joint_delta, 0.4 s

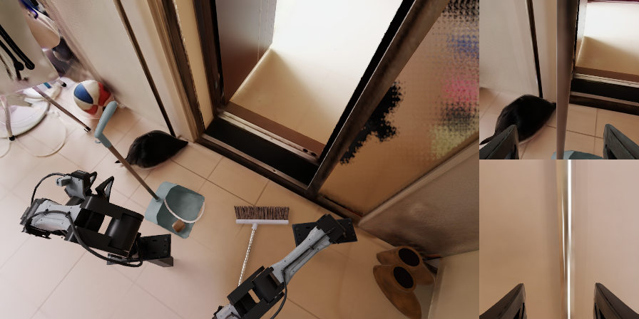R joints 122 176 109 -24 -5 -34, -248 37 87, -6 -5 -100, 38 92 -7, 48. L joints 71 64 37 -72 74 100, 194 394 573, 90 -34 -27, -35 -94 0, 58. Camera -175 -26 1314, 47 -2 -88, -8 -100 -2

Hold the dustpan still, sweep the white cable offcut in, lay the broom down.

R499464499498498499501 L500500500500500500501
